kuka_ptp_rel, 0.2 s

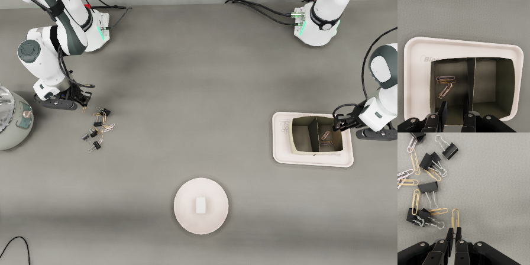R joints 33 -1 -28 -164 -1 163 13, 353 -483 63, 0 1 -100, -10 -100 -1, 8. L joints -10 7 11 -136 -21 140 16, 503 500 140, 0 -21 -98, 2 -98 21, 27. Camera 835 42 1035, -34 -4 -94, -1 100 -4

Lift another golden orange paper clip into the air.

R: PTP_REL {A1 0.23, A2 0.01, A3 0.24, A4 0.04, A5 -0.14, A6 0.20, A7 0.19}
R: GRIP(0.4)
L: PTP_REL {A1 -0.06, A2 -0.09, A3 -0.15, A4 -0.07, A5 -0.46, A6 -0.03, A7 0.14}
L: GRIP(26.2)
